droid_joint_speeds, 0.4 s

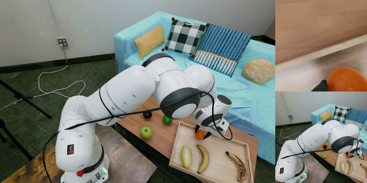R joints -37 49 7 -100 -10 149 22, 554 -328 32, -1 0 -100, 0 -100 0, 47. Camera -72 -304 889, 55 44 -71, 65 -76 3

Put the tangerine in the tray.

[0.01, -0.01, -0.01, -0.02, 0.01, 0.00, 0.02, 0.14]
